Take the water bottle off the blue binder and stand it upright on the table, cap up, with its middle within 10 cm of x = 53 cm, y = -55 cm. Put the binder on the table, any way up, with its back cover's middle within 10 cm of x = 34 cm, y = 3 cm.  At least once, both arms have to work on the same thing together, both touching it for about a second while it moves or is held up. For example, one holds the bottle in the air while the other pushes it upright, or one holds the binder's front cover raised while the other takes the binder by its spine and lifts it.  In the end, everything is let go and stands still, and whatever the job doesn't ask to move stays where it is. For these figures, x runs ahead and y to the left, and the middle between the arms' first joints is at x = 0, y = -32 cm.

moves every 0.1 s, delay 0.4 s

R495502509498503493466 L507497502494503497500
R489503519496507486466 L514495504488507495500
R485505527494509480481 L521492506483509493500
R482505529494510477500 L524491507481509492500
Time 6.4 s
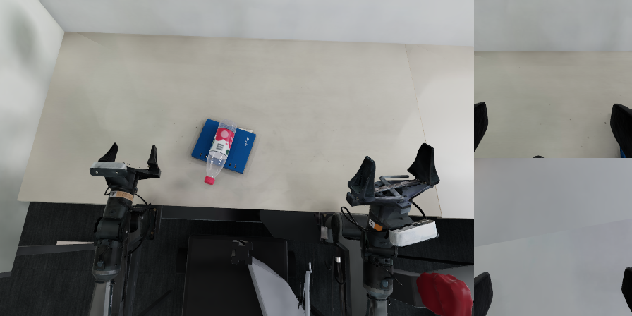C573 R570608285486426566597502523100 L432674312503524597600502497099

R481506529496509476500 L526493509480509493500
R481508529496508476500 L528495510479508494500
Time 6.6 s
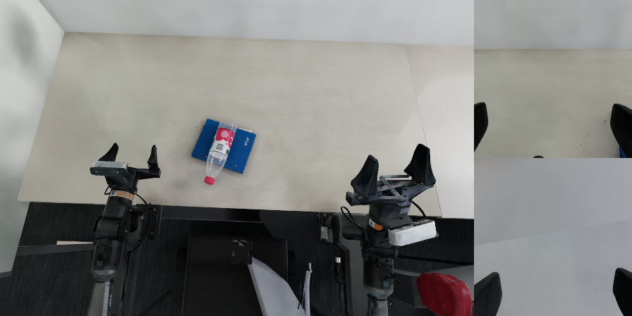C573 R570608286485427567598499521077 L433674312504528596600501495099

R480510528497506475500 L530498512479508495500
R480511528497505475500 L532500513478507497500
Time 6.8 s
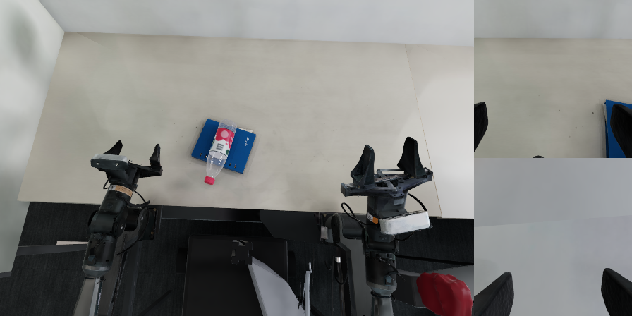C573 R568610290481432571598490516067 L436673313510537592599498490099

R479513527497504475500 L533503514478506499500
R479515527497502475500 L535504514479506500500
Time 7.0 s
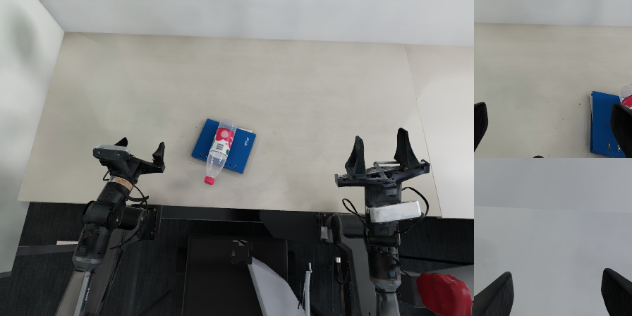C573 R565611295476438575597478512067 L440672314516547587599493485099

R479517526498501475500 L537508513479506502500
R479519526498500475500 L540511512479506503500
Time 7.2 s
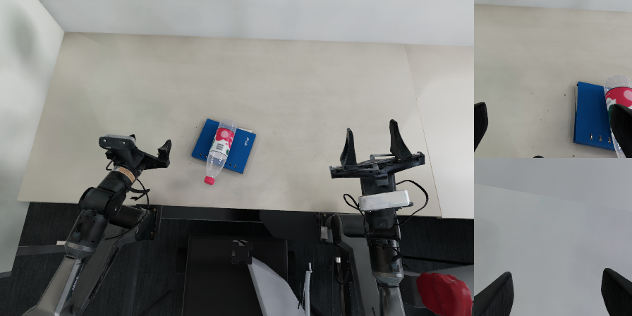C573 R561614302470445578592462509067 L447672317523559577597487481099

R485512517499500482500 L528509507485503502500
R486513516500499484500 L528511506486502503500
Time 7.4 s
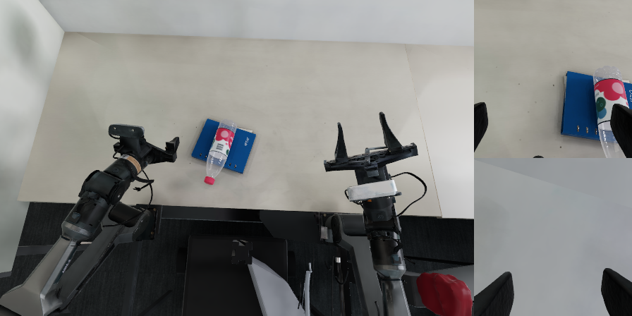C573 R559616305466451580588453509067 L451672318525566571597486480099

R485515517499498484500 L532515505485503505500
R486514515499498485500 L530512505487503504500
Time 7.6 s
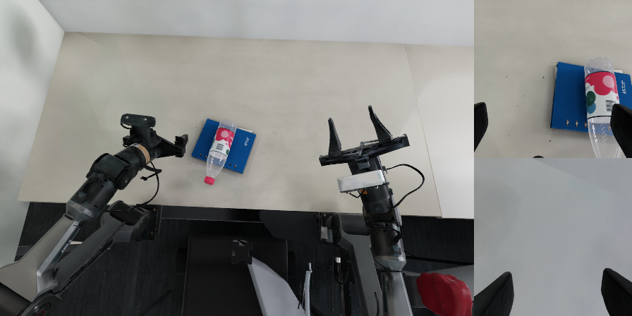C573 R556620309460458581580441510067 L457673321526575561596485477099

R485515514500497484500 L531516503487503506500
R485517514500496485500 L532518502487503506500
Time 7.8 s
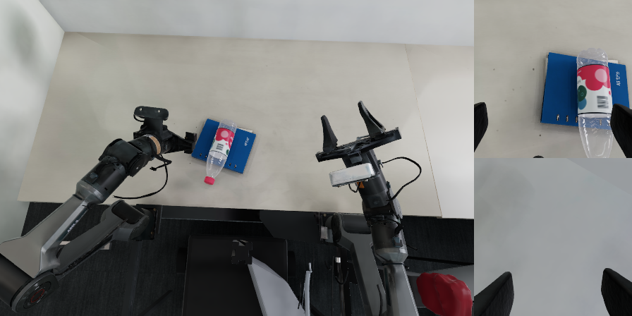C573 R554623312456464582573433510067 L462675322525580554596485477099

R485517514500496485500 L533519501488503507500
R489510509500497490500 L521513501492502505500
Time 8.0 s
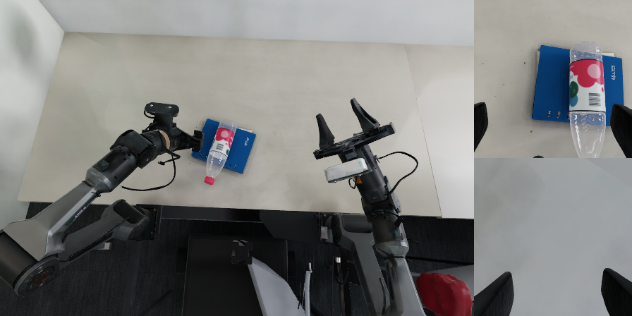C573 R551626316452471583565425511067 L468679323523586545596486476099

R491508506500497492500 L517512499494501504500
R492508506500497493500 L516512498494501504500
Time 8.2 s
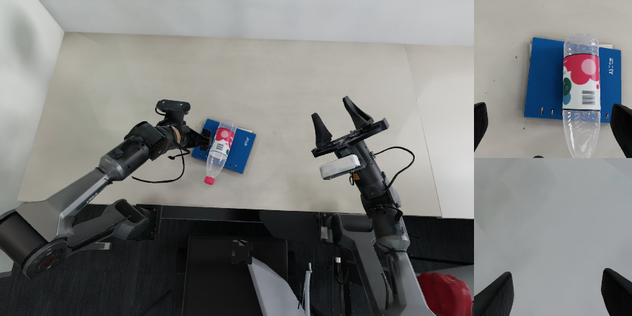C573 R550628318449474582560421513067 L472681323522589540596487476099

R492509507500497493500 L517513497494501505500
R493507506500497494500 L514511498495501505500
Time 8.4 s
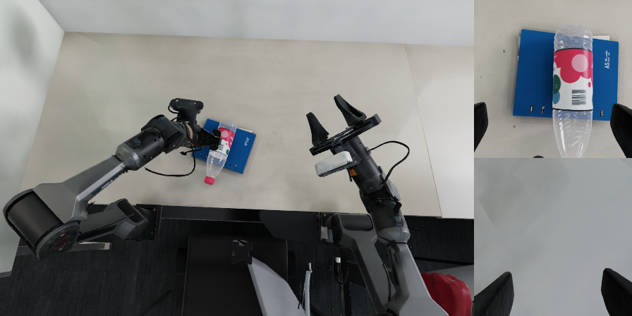C573 R547632320445480581552416515067 L478684323519593533596490474099

R494505505501497495500 L511509498496501504500
R494504504501498496500 L509507499497501503500
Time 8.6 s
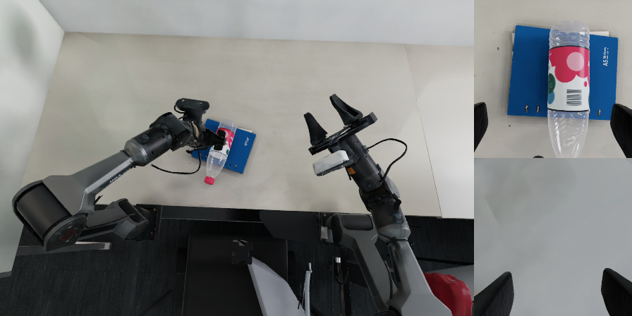C573 R546633321444483581549414516067 L480686323517594530596491474099

R494503503501498496500 L509506499497501503500
R495503504500498497500 L509506498497501503500
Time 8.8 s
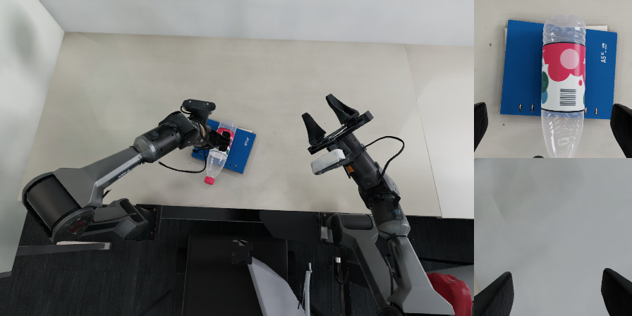C573 R546635321443485581546413516067 L482688323515595528596492474099

R497503505499499497500 L509506498497500503500
R497504505499499497500 L508506498497500502500
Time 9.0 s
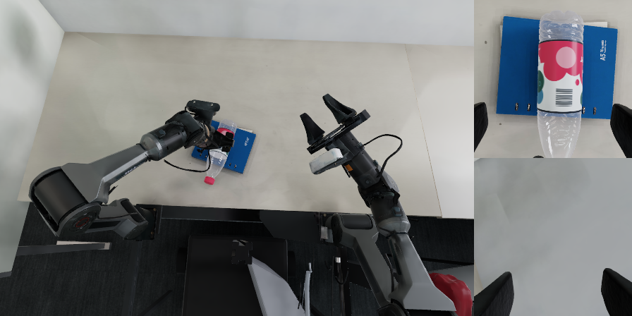C573 R545636322441486580543411517067 L484689322514596526596493474099

R498502504 L505504499
R499502504 L503502499
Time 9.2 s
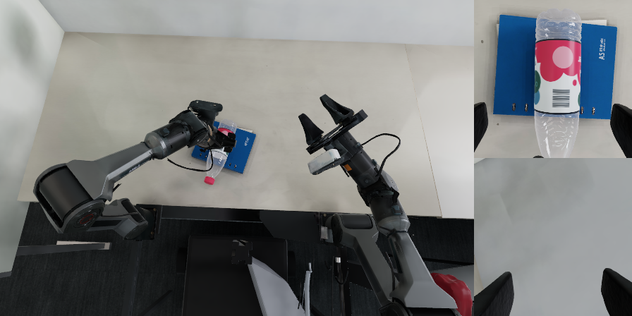C573 R544637322440487579541410517067 L485690322513596524596494473099

R500501503 L502501498
R500501503 L502501498
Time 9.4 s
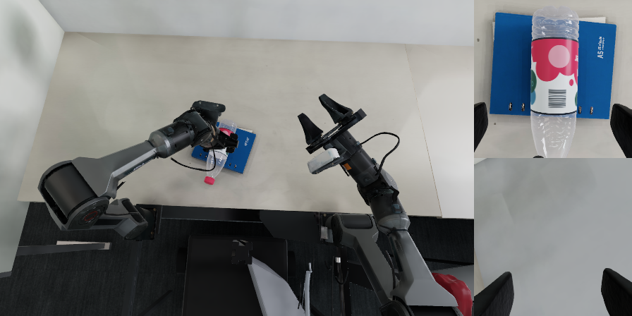C573 R544637322439488579539410517067 L487691322512597523596495474099

R500501503 L502501498
R500501503 L502501499
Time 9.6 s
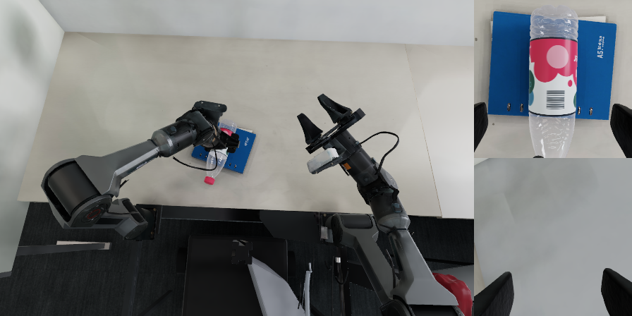C573 R543637322439489578539409517067 L487691322511597523596495474099

R500500503
R500500502
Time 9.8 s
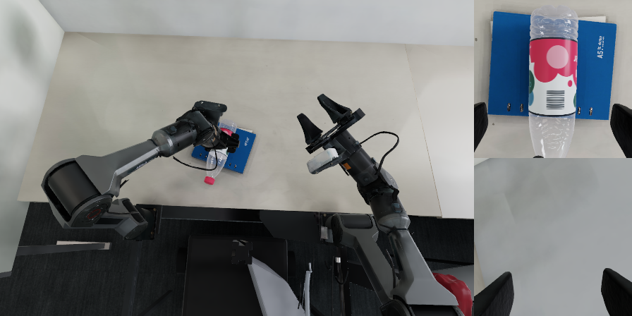C573 R543638322439489578538409517067 L487692322511597523596495474099

hold
hold
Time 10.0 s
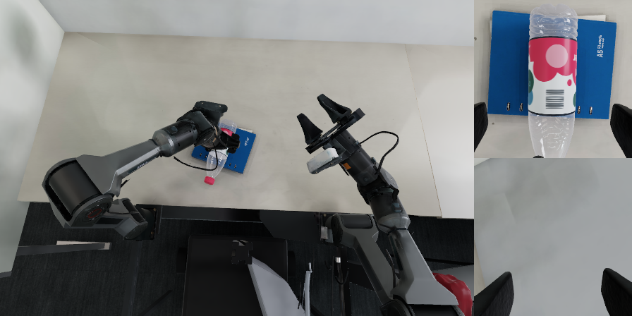C573 R543638323439489578538409518067 L487692322511597522596496473099

hold
R498504502500499498500 L503514504
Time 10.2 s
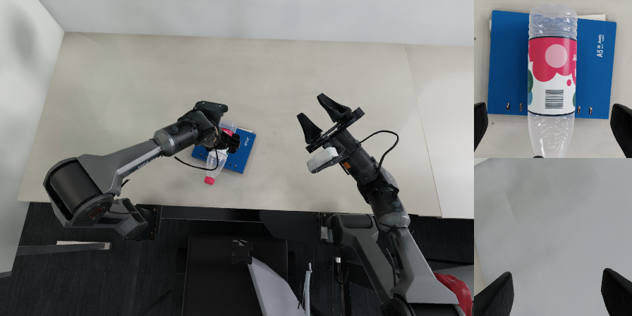C573 R543637323439489578538409518067 L487692322511597522596496473099

R496508503500498496500 L506528508
R495508503501498495500 L507532510501501500500
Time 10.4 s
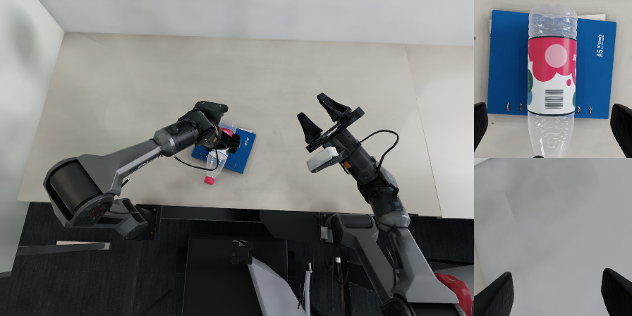C573 R543638323439490578538409518067 L487692322510597522596496473099

R493509502501497494500 L505536510
R492509502502496493500 L504538510
R491511502502495492500 L502536509501501500500
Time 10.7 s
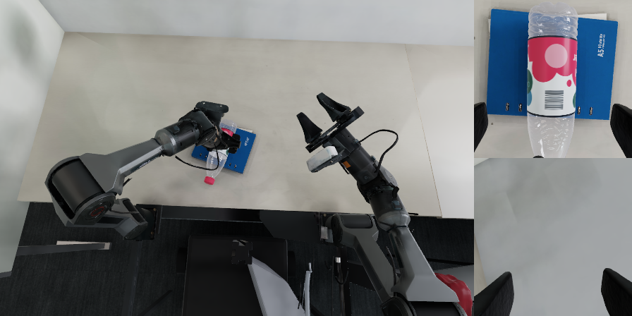C573 R543639324439492578537409519067 L488695323510597521596496474099

R491512502502494492500 L501532507
R490512501502494492500 L500525505
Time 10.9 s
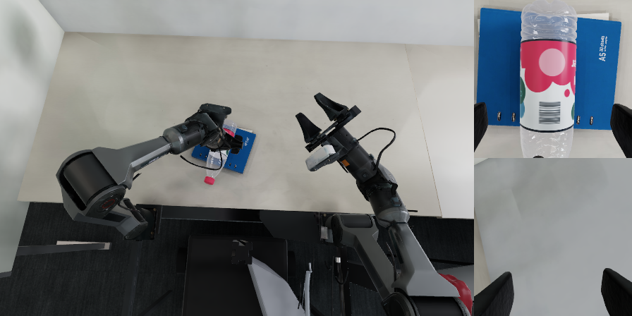C573 R543641325438494578534408520067 L489699324510597521596496473099

R490511500502494492500 L499521504500500499500
R491511500502494492500 L498513504500500499460
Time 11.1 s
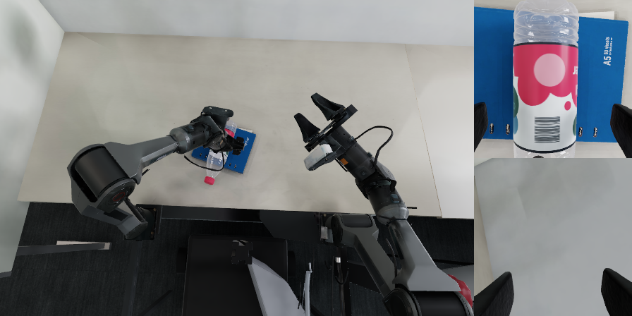C573 R542643326437497577530407521067 L490706325510597521596496473099

R491512500502494493500 L497507503500501499460
R490512500502493493500 L497503501501501500469
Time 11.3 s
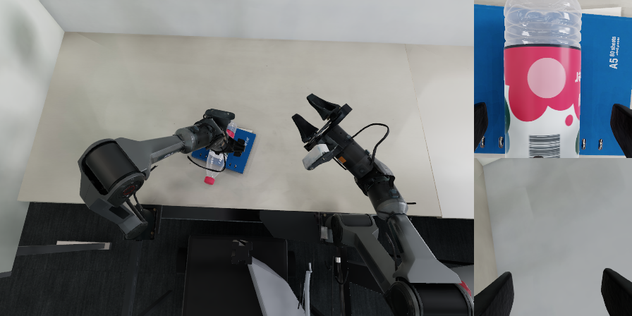C573 R540646326434501575524405522067 L491712325510597521596496472099

R490512499502493493500 L497502500501500500488
R490512499502493493500 L496496499500500500493
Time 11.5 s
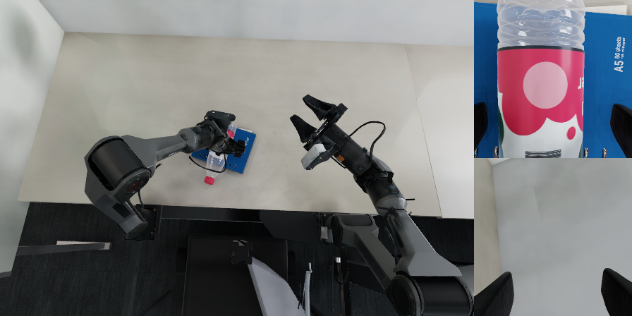C573 R539649327433504574518404523067 L491714326510597521596496472084

R491513498502493493500 L496489498500500500493
R491512498502492494500 L495479495500500500493
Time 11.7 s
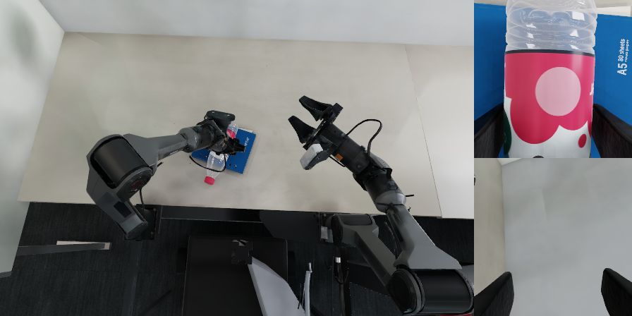C573 R539651328431507572515404523067 L491714326510597521596496472062

R490512497502492494500 L495469494500500500504
R491511497502492494500 L505466503499497496500
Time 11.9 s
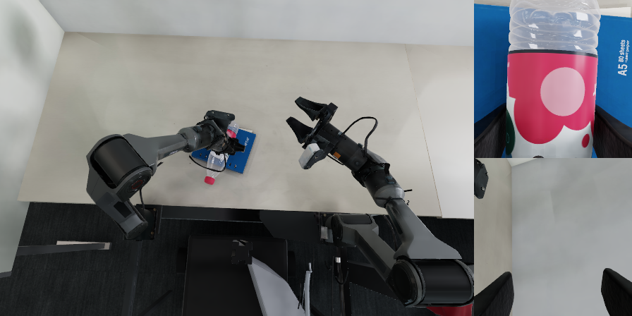C573 R537654328429511570510404525067 L491714327510597521596496472060

R492511497502493495500 L518466512497495492500
R493508496502494496500 L520471515497495491500
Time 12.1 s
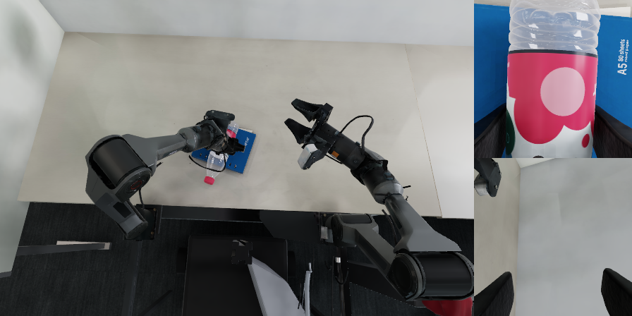C573 R536657328427515567504403525067 L491712326510597521596496472059

R493507496502494497500 L523478520497495490500
R493507496502494497500 L525486524495494490500
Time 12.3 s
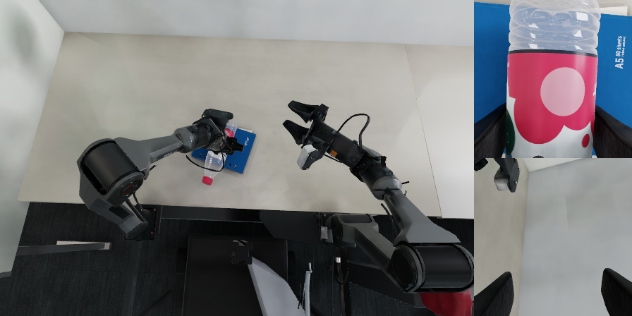C573 R535659329426517565500403525067 L490709325510597520596496473059

R493507496502494497500 L526489526495494489500
R493507496502494497500 L527490528495494488500
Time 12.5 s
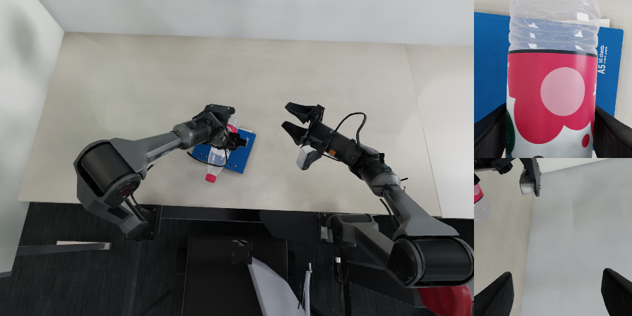C573 R534662329425520563496403525067 L494704327514597519597491476059

R493507496502494497500 L527490530496495487500
R493507496502494497500 L527491531496495487500
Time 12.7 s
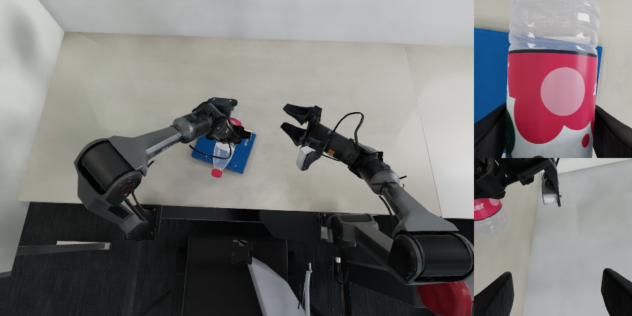C573 R534664328424522561493404525067 L498700331518597518597486479059

R494507495502493497500 L526490532497496487500
R494508495502493498500 L525489534497496486500
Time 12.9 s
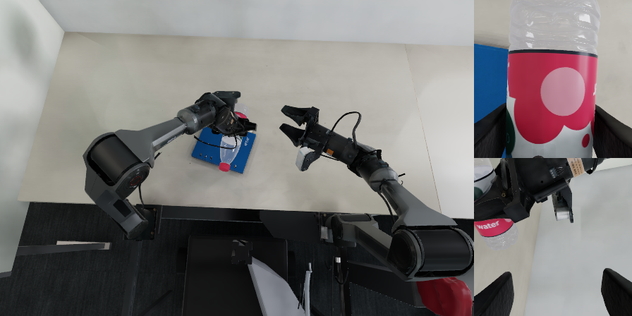C573 R533665328423523559490404525067 L503699335524596516596479484059

R493507495502493498500 L523488533498496487500
R493507495502493498500 L522487535498496486500
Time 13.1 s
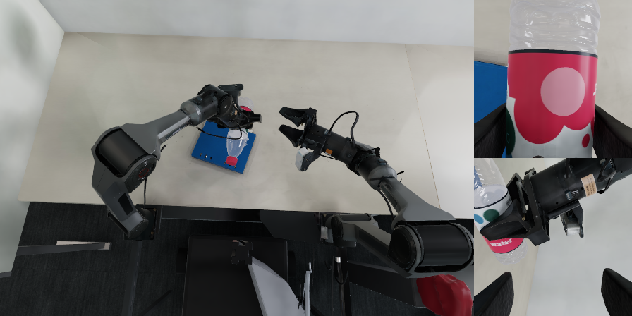C573 R532667328422525557487404525067 L507698340530594514595472488059

R494507495502494498500 L520487534499497486500
R494506494502494498500 L518487531499497487500
